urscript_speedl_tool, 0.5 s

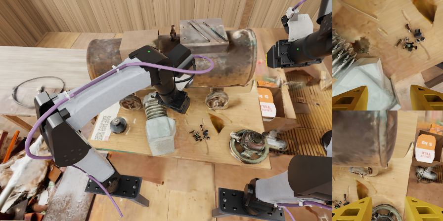R 301 356 400, -3 79 61, 100 0 5, 29. L 1 497 344, 22 97 13, 84 -12 -53, 39. Camera 694, -6 83 55, 100 7 0

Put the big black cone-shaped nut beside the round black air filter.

speedl(in_tool([-0.114, 0.089, -0.028, -0.23, -0.20, 0.35]), a=5) # right
rq_move(176) # right
speedl(in_tool([0.025, 0.109, 0.098, 0.02, -0.09, 0.04]), a=5) # left
rq_move(152) # left
